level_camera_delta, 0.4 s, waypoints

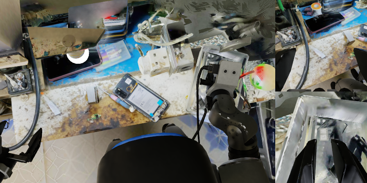R 218 635 171, 12 63 77, 99 0 -16, 19. L -262 526 11, 18 56 81, 98 -4 -19, 82. Camera 707, 0 98 18, 100 0 0

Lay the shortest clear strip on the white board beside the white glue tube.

R503540505497505500499
